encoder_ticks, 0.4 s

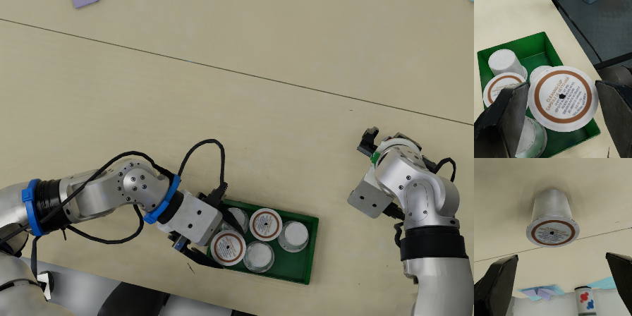R joints -79 -54 67 34 -51 -43 48, 403 -203 81, 48 -11 -87, 25 97 2, 73. L joints -43 55 -45 -25 -40 25 -53, 180 -6 100, -22 -83 -51, -97 26 0, 51. Camera 133 -35 846, 23 7 -97, 31 -95 0
1153,1436,2806,2432,1468,1557,2596,73,1558,2677,1536,1760,1598,2333,1446,51

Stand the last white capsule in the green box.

1168,1512,2850,2569,1380,1563,2478,72,1611,2632,1483,1840,1685,2245,1447,40
